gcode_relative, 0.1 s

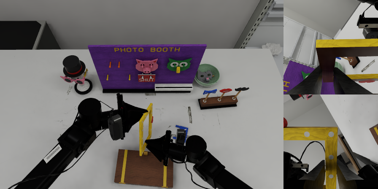R 208 -10 172, 31 94 -16, -49 1 -87, 16. L 280 6 293, 25 -96 -15, -50 1 -86, 16. Camera 5 0 908, 49 1 -87, 1 -100 -1

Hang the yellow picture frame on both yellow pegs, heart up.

T1 G91 G1 X-0.2 Y0.1 Z-0.6 A0.0 B0.6 C0.0 S0.0
T2 G91 G1 X0.1 Y1.2 Z0.9 A-0.1 B-0.2 C0.1 S31.1
